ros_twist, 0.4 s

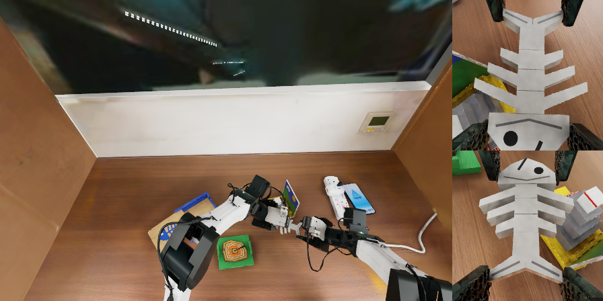R 293 -189 95, 47 67 -58, 88 -35 32, 47. L 328 -94 100, 3 -64 -77, -88 35 -33, 51. Camera -49 68 882, 69 2 -72, 0 -100 -3

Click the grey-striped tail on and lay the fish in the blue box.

right_twist: {linear: {x: 0.003, y: -0.004, z: -0.003}, angular: {x: -0.03, y: 0.01, z: -0.02}}
right_gripper: {position: 0.064}
left_twist: {linear: {x: -0.003, y: 0.000, z: -0.002}, angular: {x: -0.01, y: -0.01, z: -0.02}}
left_gripper: {position: 0.041}
